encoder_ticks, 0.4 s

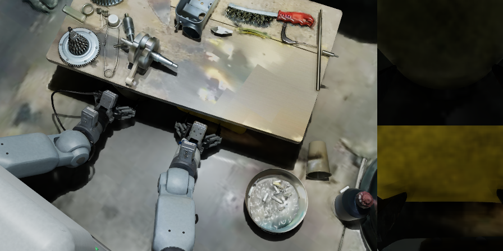R joints -51 75 -21 52 33 10 15, 532 -74 45, 82 23 -52, 26 -97 0, 101. L joints 66 -74 8 -63 -32 -15 -30, 461 186 45, 86 10 -51, 12 -99 1, 101. Camera 155 -278 1476, 22 16 -96, 58 -82 0
1473,2904,1809,2641,2425,2165,2215,101,2802,1206,2135,1336,1689,1880,1709,101

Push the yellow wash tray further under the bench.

1495,2912,1807,2616,2426,2174,2201,101,2787,1202,2145,1353,1686,1871,1699,101
